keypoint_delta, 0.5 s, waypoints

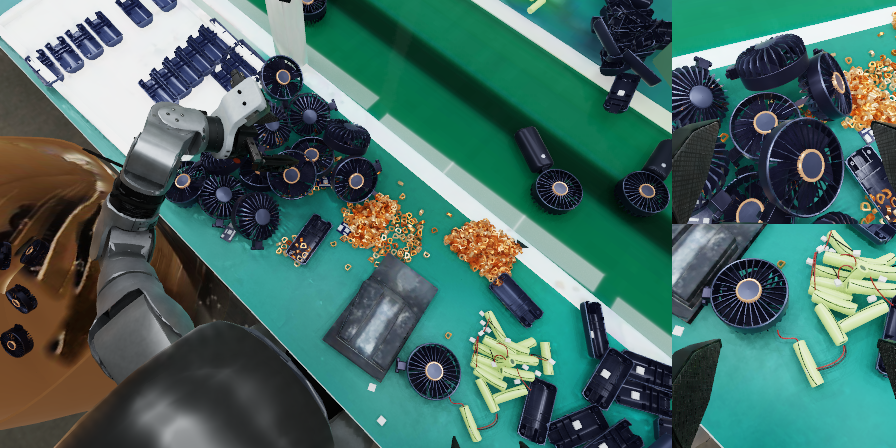R 196 579 -103, 3 67 74, 100 3 -7, 82. L -81 543 327, 74 60 29, 40 -6 -91, 82. Camera 708, 0 95 33, 100 0 0

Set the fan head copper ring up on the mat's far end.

R496544578449529425440526501
